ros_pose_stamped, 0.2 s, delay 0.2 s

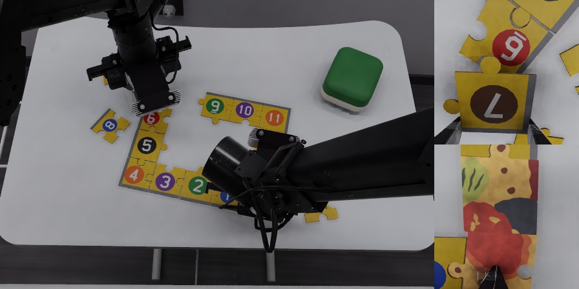R 214 -72 14, 29 -3 -96, -20 -98 -3, 0. L 419 125 39, 2 -1 -100, -36 93 -1, 50. Camera -12 10 711, 42 -2 -91, 0 -100 2
right_pose: {position: {x: 0.2136, y: -0.0722, z: 0.0144}, orientation: {x: 0.984, y: -0.100, z: 0.146, w: 0.001}}
right_gripper: {position: 0.0000}
left_pose: {position: {x: 0.4194, y: 0.1246, z: 0.0388}, orientation: {x: -0.181, y: 0.983, z: -0.005, w: 0.011}}
left_gripper: {position: 0.0497}

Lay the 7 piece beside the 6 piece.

right_pose: {position: {x: 0.2063, y: -0.0793, z: 0.0055}, orientation: {x: 0.986, y: -0.103, z: 0.129, w: 0.009}}
left_pose: {position: {x: 0.4378, y: 0.1044, z: 0.0303}, orientation: {x: 0.101, y: 0.995, z: 0.002, w: 0.008}}
left_gripper: {position: 0.0394}
